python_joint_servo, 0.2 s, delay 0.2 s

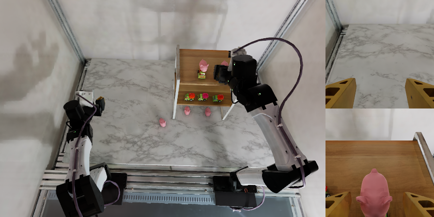R joints 24 80 94 -44 20 11, 391 -205 389, 88 0 -48, 0 -100 0, 54. L joints 22 56 31 2 20 9, 336 369 212, 93 -2 -36, -2 -100 0, 49. Camera -127 47 978, 48 0 -88, 3 -100 2
right.servo_j([0.418, 1.394, 1.633, -0.763, 0.345, 0.187])
right.gripper.move(0.054)
left.servo_j([0.384, 0.985, 0.549, 0.041, 0.351, 0.163])
left.gripper.move(0.049)

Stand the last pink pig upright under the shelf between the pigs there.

right.servo_j([0.691, 1.177, 1.574, -0.981, 0.616, 0.370])
left.gripper.move(0.050)
